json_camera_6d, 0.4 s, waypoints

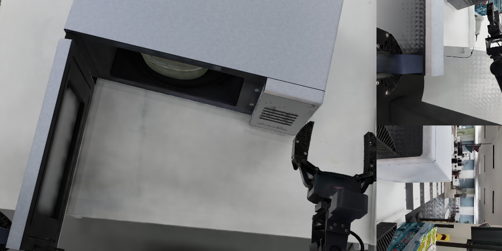R 283 -4 1003, 19 -92 35, 98 18 -4, 99. L -327 196 952, 81 29 51, -18 95 -24, 26. Camera 1174, 0 -25 -97
{"right": {"position": [0.283, -0.004, 1.003], "rotation": [0.026, -0.347, -0.938, 0.982, 0.184, -0.041], "gripper": 0.099}, "left": {"position": [-0.327, 0.196, 0.952], "rotation": [0.560, -0.105, -0.822, -0.181, 0.953, -0.244], "gripper": 0.026}}

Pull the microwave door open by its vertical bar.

{"right": {"position": [0.283, -0.004, 1.003], "rotation": [0.026, -0.347, -0.938, 0.982, 0.184, -0.041], "gripper": 0.099}, "left": {"position": [-0.330, 0.196, 0.950], "rotation": [0.560, -0.107, -0.821, -0.187, 0.950, -0.251], "gripper": 0.060}}
